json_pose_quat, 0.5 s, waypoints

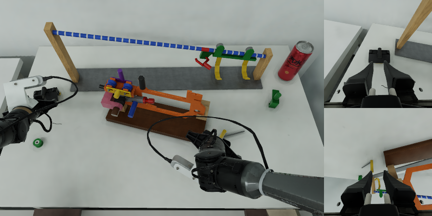R 255 -139 84, 61 -20 -77, 46 88 13, 26. L 384 392 75, 75 18 -63, 26 -97 2, 25. Camera -4 -7 705, 50 2 -87, 1 -100 -1
{"right": {"position": [0.255, -0.139, 0.084], "rotation": [0.339, 0.248, 0.908, -0.018], "gripper": 0.026}, "left": {"position": [0.384, 0.392, 0.075], "rotation": [0.045, -0.896, -0.122, -0.425], "gripper": 0.025}}

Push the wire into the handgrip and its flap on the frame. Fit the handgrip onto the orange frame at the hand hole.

{"right": {"position": [0.258, -0.163, 0.082], "rotation": [0.365, 0.238, 0.897, -0.077], "gripper": 0.027}, "left": {"position": [0.388, 0.389, 0.084], "rotation": [0.050, -0.894, -0.100, -0.434], "gripper": 0.026}}
